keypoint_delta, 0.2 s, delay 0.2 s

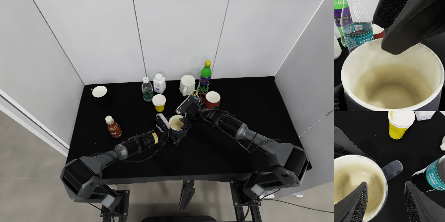R 61 751 439, -43 76 49, 65 -11 75, 40. L 28 807 414, 77 36 53, 57 0 -82, 91. Camera 965, -2 85 53, 100 3 0

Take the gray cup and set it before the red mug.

R492518505501501499501501499 L500500500477500534523500466
